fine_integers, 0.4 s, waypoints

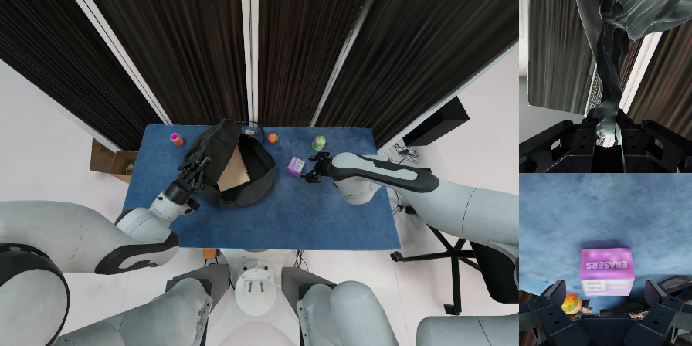R 532 -201 62, 30 61 -74, -90 44 0, 85. L 451 190 256, 79 -57 23, 61 75 -25, 11. Camera 187 1 848, 36 0 -93, 4 -100 1
53230,-20053,6241,-12980,20910,5017,8492,45094,19046,25558,2467,13566,-7490,1095

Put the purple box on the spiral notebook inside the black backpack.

53463,-18906,4299,-13257,20924,5091,8500,45095,19046,25561,2471,13562,-7498,43
